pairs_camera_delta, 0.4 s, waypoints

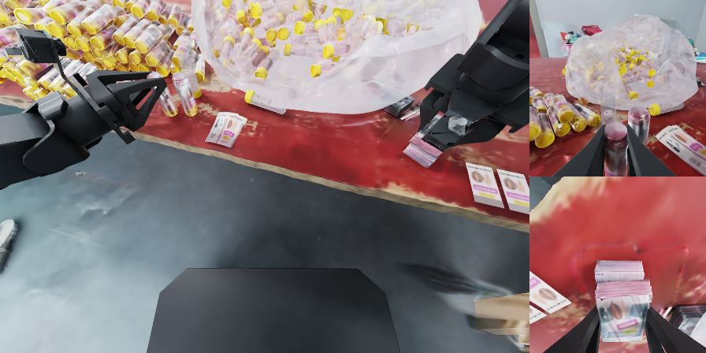R 261 -65 323, 10 43 90, -67 -64 38, 39. L -171 -147 332, 72 -62 33, 70 61 -37, 19. Base. Camera 274, 1 -51 -86

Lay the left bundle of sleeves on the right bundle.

R: position x=+0 y=-1 z=+0 rotation rx=+0.3 ry=+0.5 rz=+0.6 grip=+20 | L: position x=-5 y=+4 z=+12 rotation rx=-0.7 ry=-1.2 rz=+0.0 grip=+15 | base forward=+0 left=+0 turn_left=+0.1
